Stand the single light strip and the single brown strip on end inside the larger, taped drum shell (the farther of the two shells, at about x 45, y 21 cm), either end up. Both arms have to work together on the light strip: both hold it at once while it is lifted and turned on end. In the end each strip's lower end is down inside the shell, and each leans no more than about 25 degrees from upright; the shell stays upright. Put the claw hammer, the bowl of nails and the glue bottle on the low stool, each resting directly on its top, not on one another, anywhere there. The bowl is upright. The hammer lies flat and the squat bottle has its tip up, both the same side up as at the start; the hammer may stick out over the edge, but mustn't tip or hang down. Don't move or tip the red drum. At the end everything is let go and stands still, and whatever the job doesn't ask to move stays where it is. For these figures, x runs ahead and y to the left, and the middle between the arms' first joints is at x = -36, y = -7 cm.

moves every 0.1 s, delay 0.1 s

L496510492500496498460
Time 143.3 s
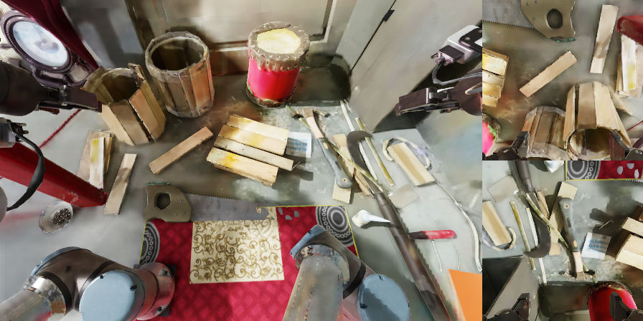C563 R595592325503588548400502501087 L414590327502587549400502501088

L493520484500493496460
L485540468499486492460
L479556455499480489490
L473569446498476486460
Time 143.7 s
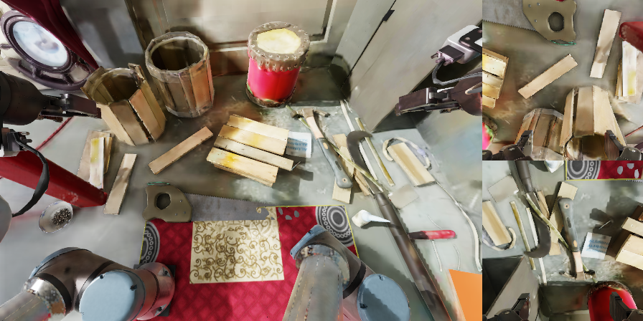C563 R595592325503588548400502501087 L412595324502587549400505495073

L469577440498473484466
L462580440497473483481
L456580441497473482483
L451575446497475482486
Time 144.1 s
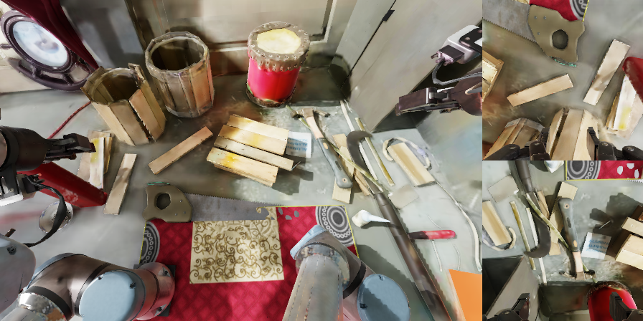C563 R595592325503588548400502501087 L405612310503588548405517474041

L447570451497477482494
L443564457497480482500
L440560462497482482500
L436556466497484483500
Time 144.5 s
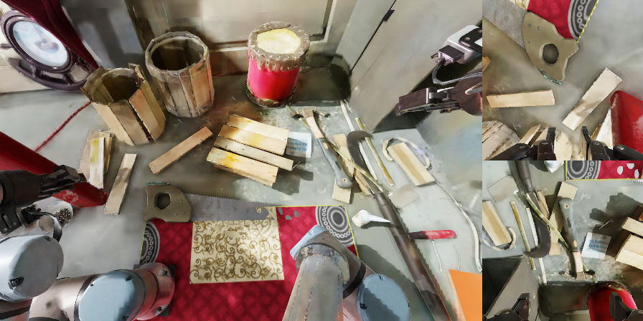C563 R595592325503588548400502501087 L392630298507589545415529456031

L433553469497485483500
L430551470497486483500
L429549471497487483500
L426549471498487484500
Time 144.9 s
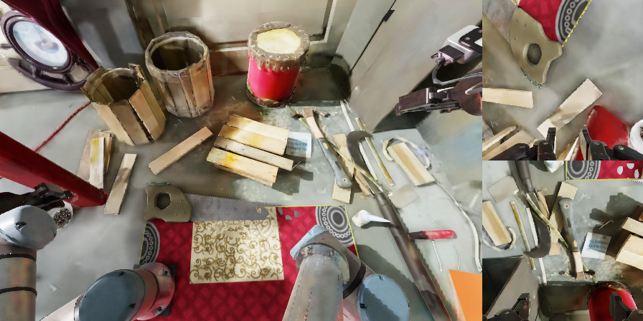C563 R595592325503588548400502501087 L376643291514589543426539444031

L423548471498487485500
L418549469498487486500
L414550466498488486500
L411550464498488488500
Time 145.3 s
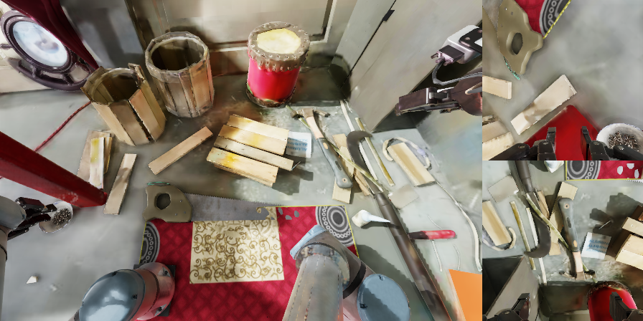C563 R595592325503588548400502501087 L358654284521588543438546436031

L409550463498489489500
L416545465498490491500
L424540469498491492500
L441531475499493494500
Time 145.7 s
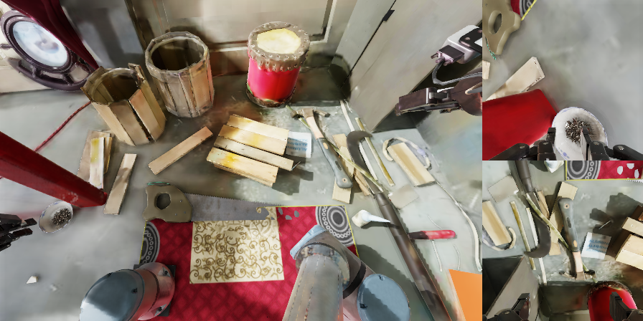C563 R595592325503588548400502501087 L337666276525587543449550430031

L456523481499495495500
L472515488500497497500
L484509493
L491505496
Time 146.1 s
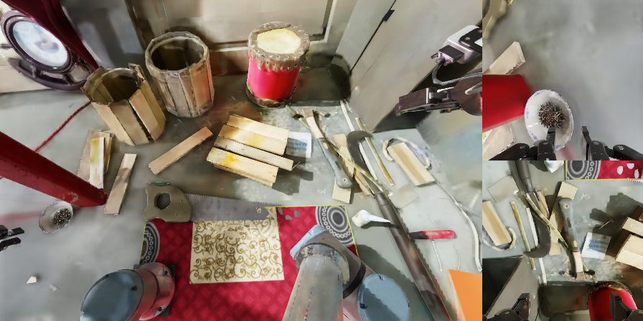C563 R595592325503588548400502501087 L325672271527586544455551427031

L496502498
L498501499
hold
hold
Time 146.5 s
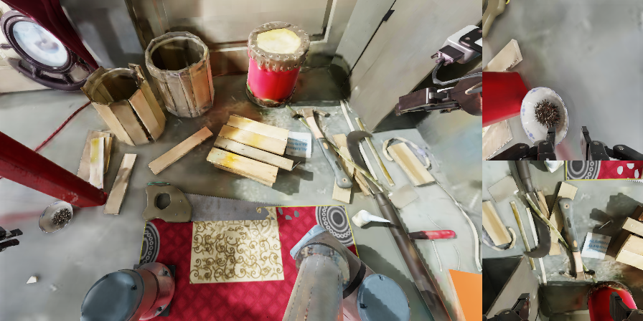C563 R595592325503588548400502501087 L324673271527586544455552427031

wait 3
L502507504
L504515508
L508528515
L511540521
L513543522
L513543522
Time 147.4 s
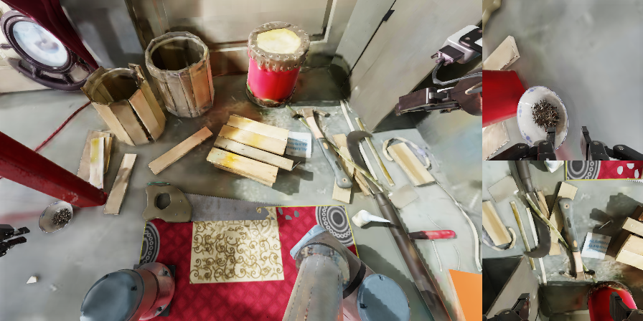C563 R595592325503588548400502501087 L325678274527586544455552427031

L511535518
L509528515
L507519510
L505513507
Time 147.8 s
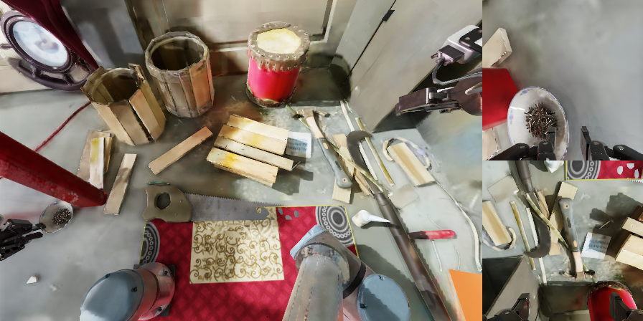C563 R595592325503588548400502501087 L327687278527586544455552427031

L503507504500500500470
L502504502500500500470
L502502501500500500470
hold
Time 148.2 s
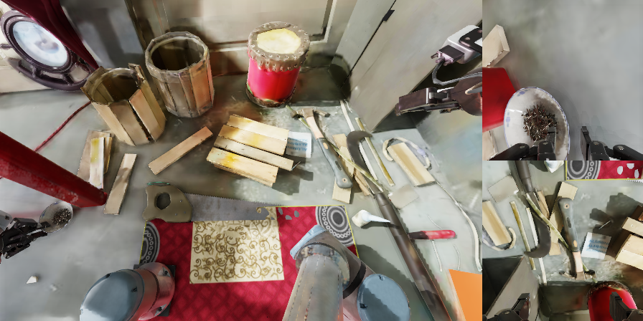C563 R595592325503588548400502501087 L328689279527586544455552427027

L501501501500500500478
L501500500500500500494
L501498499
L501496498
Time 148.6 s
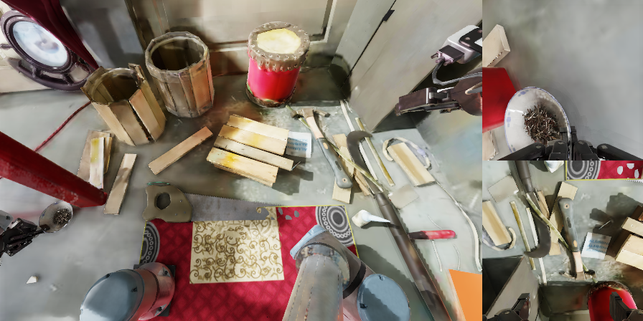C563 R595592325503588548400502501087 L328689280527585545455552427005

L501497498
L500497498
L500498498
L500499498
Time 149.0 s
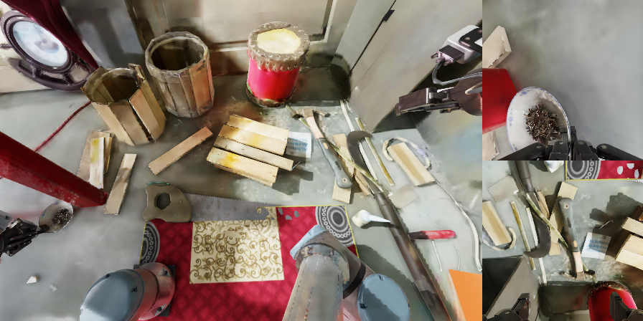C563 R595592325503588548400502501087 L329689279527585544455552427004

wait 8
L498492497
L496484493501501499497
L497466484503502498497
L498450478504502498497
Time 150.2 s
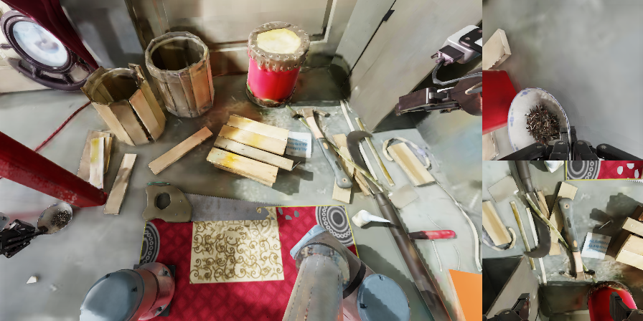C563 R595592325503588548400502501087 L329688278527586544455552427004

L523446476505504498497
L547447477505506498497
L572455482504508499497
L590464486503509499497
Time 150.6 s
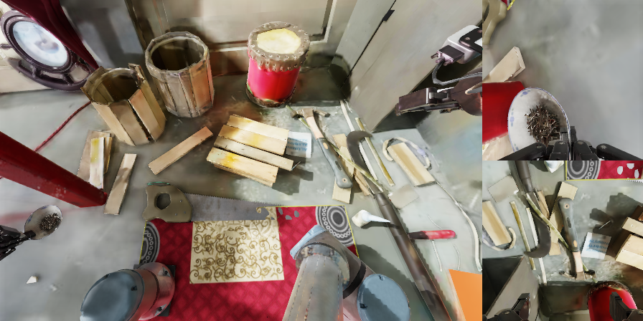C563 R595592325503588548400502501087 L333675272530584546454555430004

L599471495502509500497
L604475503502509500497
L603477515501508500497
L601479524501507500497
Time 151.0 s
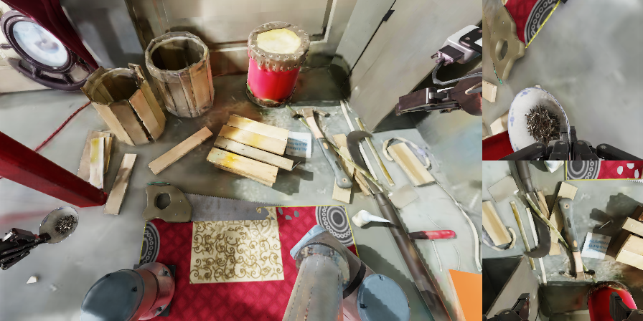C563 R595592325503588548400502501087 L355667270534583545449556435004

L596480536501506500497
L591480544501505500497
L586480552501504500497
L582480558500503500497
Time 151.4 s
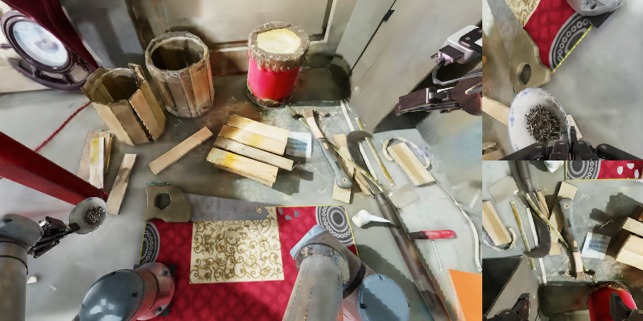C563 R595592325503588548400502501087 L378662277536583543446556438004

L580481562
L579482564500502500497
L579483564
L580485564501502499497
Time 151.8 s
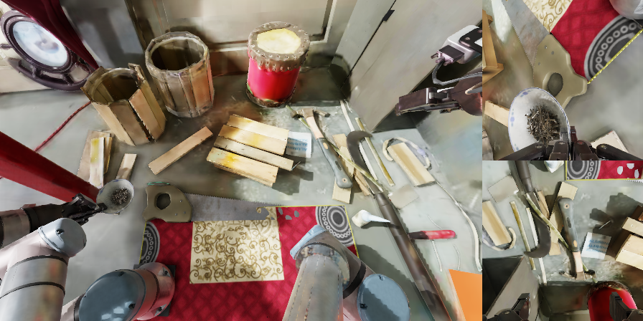C563 R595592325503588548400502501087 L395658290536583542444555438004

L583486565
L586488566
L591490568501502498497
L594491570501502498497
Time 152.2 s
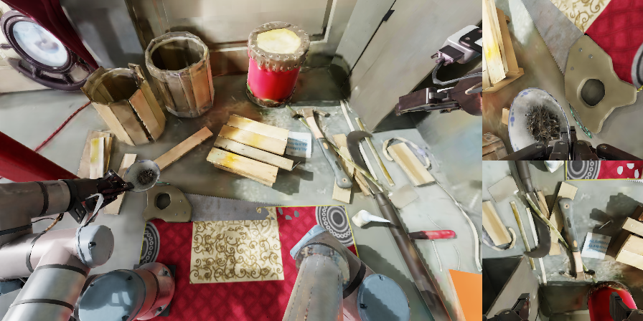C563 R595592325503588548400502501087 L416655307537583542443556439004

L598494570502501498497
L600494571502501498497
L601496571502501497497
L602498570502500497497
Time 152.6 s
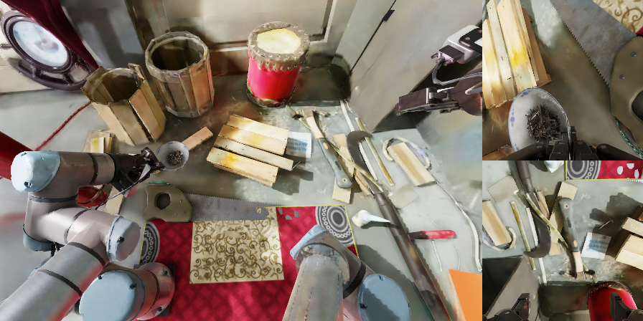C563 R595592325503588548400502501087 L438654324538583542443556440004

L602500570502500497497
L602501570502500497497
L600505568502500497497
L598509566502501497497
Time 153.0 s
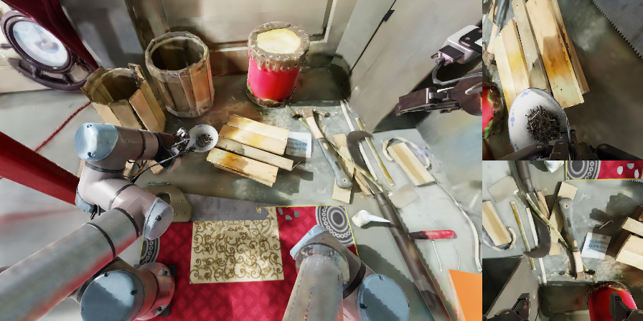C563 R595592325503588548400502501087 L462653341539581543444558441004

L577524551
L557538537
L536538522
L521533512
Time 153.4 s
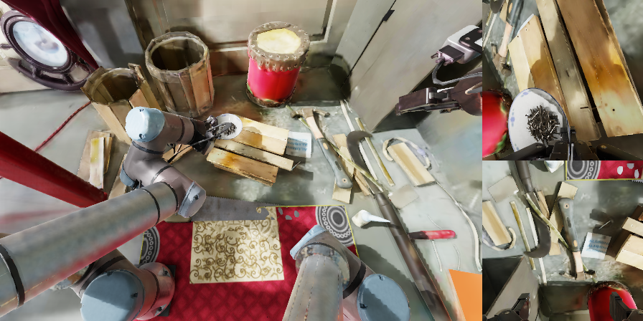C563 R595592325503588548400502501087 L480657353541580544445560442004

L512522506
L507512503
L504507501
L503503500
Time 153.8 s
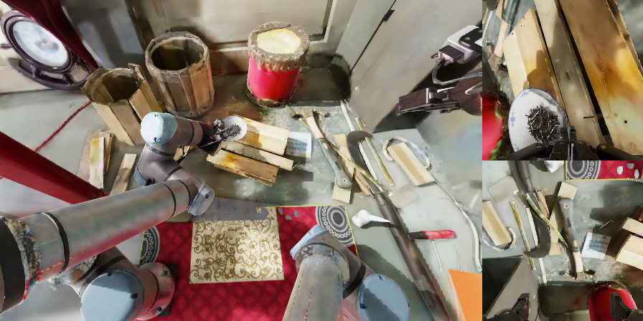C563 R595592325503588548400502501087 L484664356541580544445560442004

L502501499
L502501499
L502500499
hold
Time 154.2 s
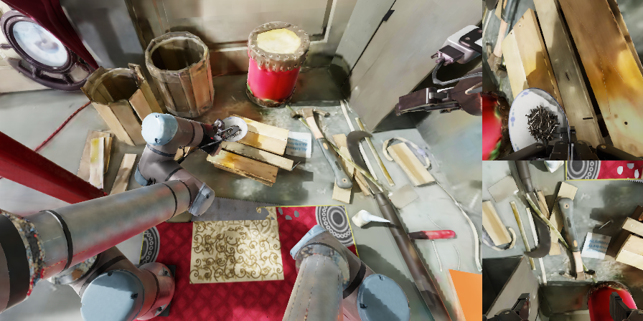C563 R595592325503588548400502501087 L484665356541580544445560442004

hold
hold
hold
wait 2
L499499500500500500527
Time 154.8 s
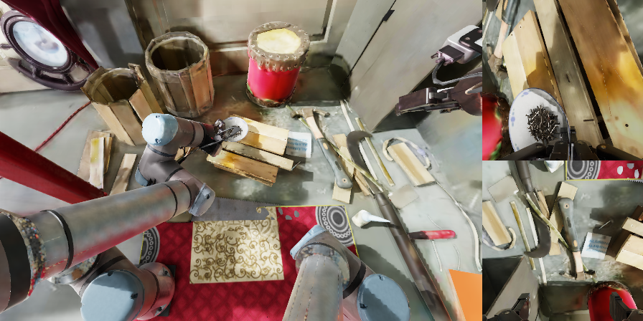C563 R595592325503588548400502501087 L485665356542580544445561442004

L499499500500500501527
L493488494500500501527
L488477488500500500527
L468467474501503504540
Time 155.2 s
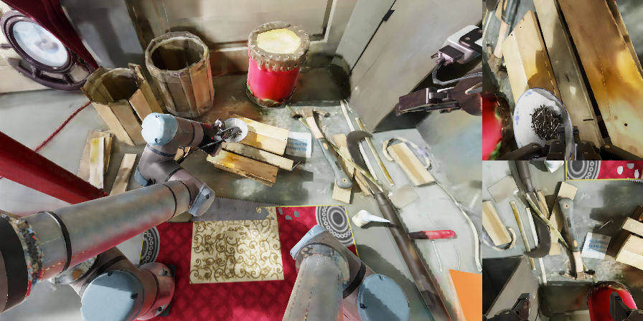C563 R595592325503588548400502501087 L484664355541580544445560442018

L449460462501506507540
L429466452503510512540
L415473446504513516540
L407485440505515519535
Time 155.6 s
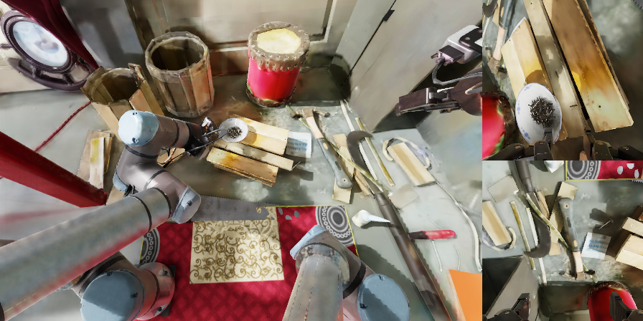C563 R595592325503588548400502501087 L474655348539581543439558446046

L403494437506516521520
L403503434507516523505
L404509431507516523500
L405515430508516523500
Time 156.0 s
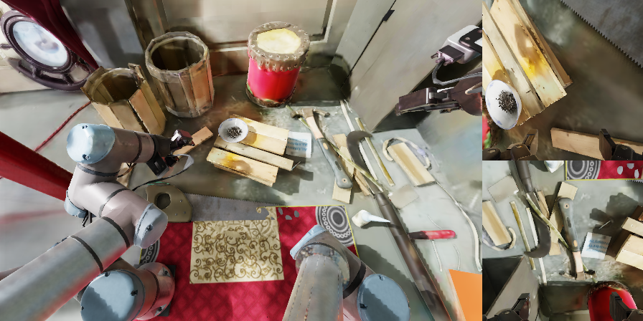C563 R595592325503588548400502501087 L451652333531585543424549457072

L406518428508515523500
L406522429508515523500
L406525430508515523500
L405530435507516523500
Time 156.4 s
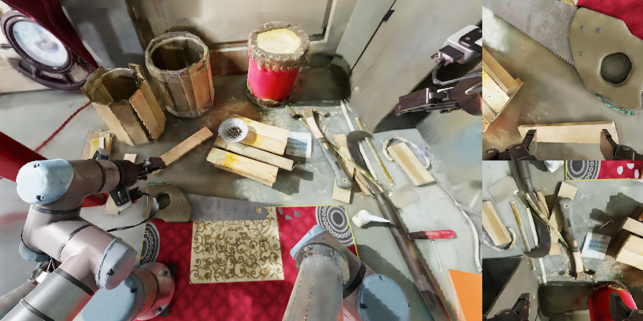C563 R595592325503588548400502501087 L428656317520586546411536471073

L404533440506517523500
L402539449503519523500
L401544458501521522500
L409543468499520520500
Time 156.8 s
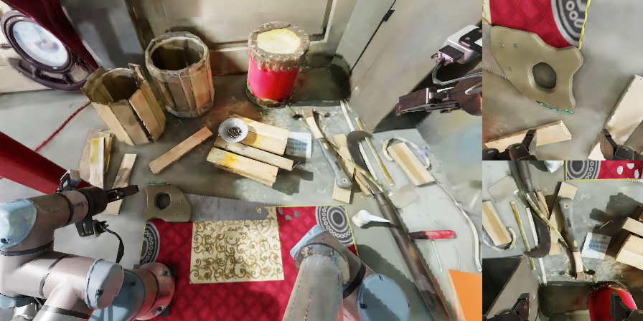C563 R595592325503588548400502501087 L408662304511587549404522484073

L418542476498519517500
L436534483498515513500
L451527488498511510500
L469517493499507506500
